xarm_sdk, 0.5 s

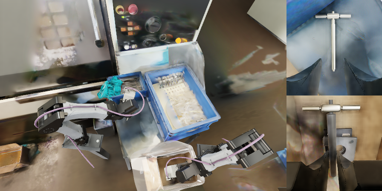R -111 -195 40, -11 35 -93, 96 27 -1, 13. L 191 153 171, 62 -15 -77, -23 -97 0, 37. Camera -164 41 1043, 48 3 -88, 9 -100 2
right.set_servo_cartesian([-111.1, -194.9, 39.7, -179.4, -21.6, 105.7])
right.set_gripper_position(125)
left.set_servo_cartesian([191.1, 153.2, 171.4, 179.7, -39.8, -12.9])
left.set_gripper_position(365)

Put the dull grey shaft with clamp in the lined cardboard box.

right.set_servo_cartesian([-121.1, -175.8, 49.0, -179.4, -25.7, 105.0])
right.set_gripper_position(0)
left.set_servo_cartesian([191.2, 153.1, 171.6, 179.6, -39.7, -12.9])
left.set_gripper_position(363)
